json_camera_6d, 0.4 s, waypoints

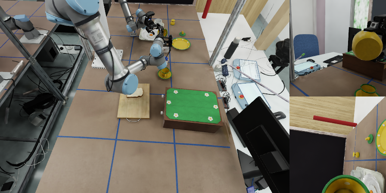R 147 -519 1208, 26 -68 68, 9 72 69, 72. L 123 -579 1346, 57 76 -31, -81 45 -38, 87. Camera 1003, 0 -57 -82
{"right": {"position": [0.147, -0.519, 1.208], "rotation": [0.962, 0.112, -0.248, 0.093, 0.721, 0.687], "gripper": 0.072}, "left": {"position": [0.123, -0.579, 1.346], "rotation": [0.146, -0.463, -0.874, -0.808, 0.454, -0.376], "gripper": 0.087}}

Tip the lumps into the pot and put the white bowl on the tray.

{"right": {"position": [0.141, -0.441, 1.216], "rotation": [0.867, -0.258, -0.427, 0.337, 0.934, 0.121], "gripper": 0.033}, "left": {"position": [0.152, -0.541, 1.490], "rotation": [0.494, -0.173, -0.852, -0.587, 0.657, -0.474], "gripper": 0.088}}
